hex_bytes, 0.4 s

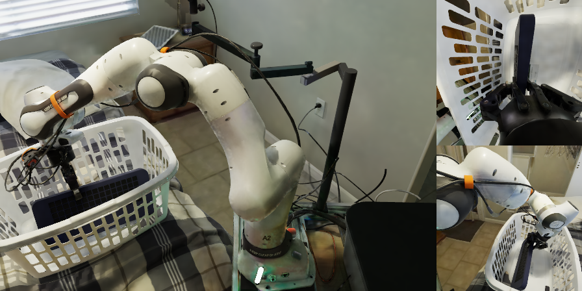R -450 848 867, 25 91 -32, -46 40 79, 26. Camera 980, 0 60 80, 100 0 0

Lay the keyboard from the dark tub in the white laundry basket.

8B58139127FF7F680DFFF
